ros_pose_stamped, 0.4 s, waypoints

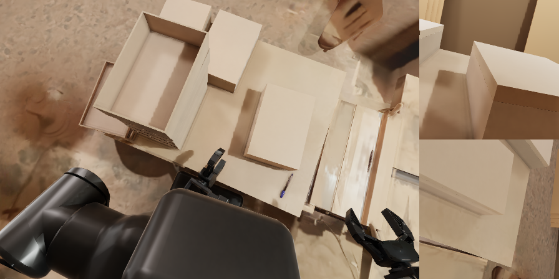R 264 -445 320, 75 32 -57, 38 -92 -2, 103. L 282 8 106, 95 -21 -22, -27 -22 -94, 103. Camera 157 29 951, 18 7 -98, 39 -92 0
right_pose: {position: {x: 0.2644, y: -0.4448, z: 0.3200}, orientation: {x: -0.871, y: -0.169, z: -0.451, w: 0.097}}
right_gripper: {position: 0.1030}
left_pose: {position: {x: 0.2824, y: 0.0077, z: 0.1060}, orientation: {x: -0.567, y: 0.537, z: -0.536, w: 0.320}}
left_gripper: {position: 0.1030}

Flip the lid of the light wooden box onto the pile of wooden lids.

left_pose: {position: {x: 0.3139, y: -0.0004, z: 0.1080}, orientation: {x: -0.460, y: 0.552, z: -0.555, w: 0.420}}
